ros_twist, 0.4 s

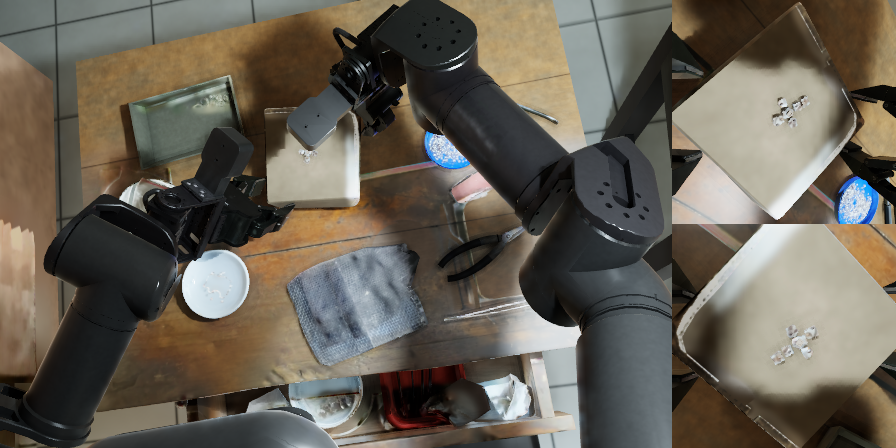R 556 -60 48, 7 26 -96, 81 55 21, 50. L 450 77 45, 31 -47 -82, -76 -64 8, 54. Camera 162 -133 991, 24 13 -96, -14 -98 -16

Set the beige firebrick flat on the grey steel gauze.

right_twist: {linear: {x: -0.107, y: 0.001, z: -0.003}, angular: {x: 0.00, y: -0.01, z: 0.16}}
right_gripper: {position: 0.043}
left_twist: {linear: {x: -0.110, y: -0.029, z: 0.006}, angular: {x: -0.01, y: -0.02, z: 0.15}}
left_gripper: {position: 0.043}
